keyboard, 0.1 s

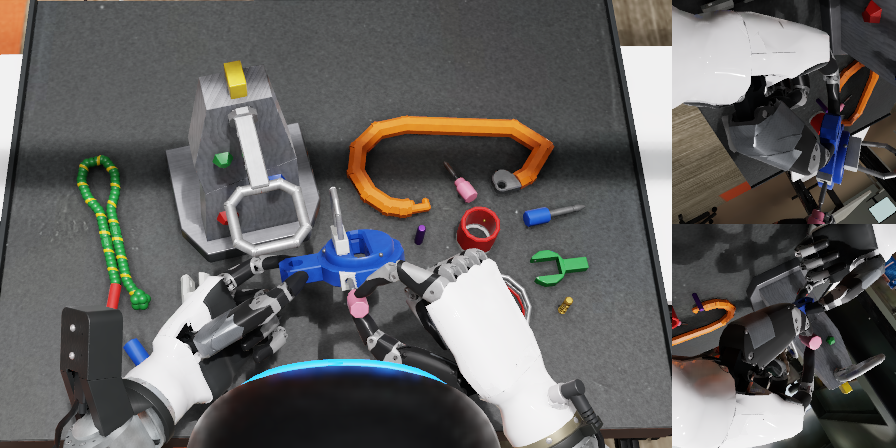R 37 682 247, -90 28 32, 2 -73 68, 13, tips 5 87 180, -5 117 177, -14 82 116, -32 84 115, -51 89 116. L -10 734 296, 82 -32 48, 13 -71 -69, 26, tips -2 -78 182, -12 -122 179, -21 -81 116, -38 -83 114, -56 -87 113. Camera 861, 3 91 42, 100 -3 0

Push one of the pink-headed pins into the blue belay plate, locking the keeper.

R> x13 L> x26
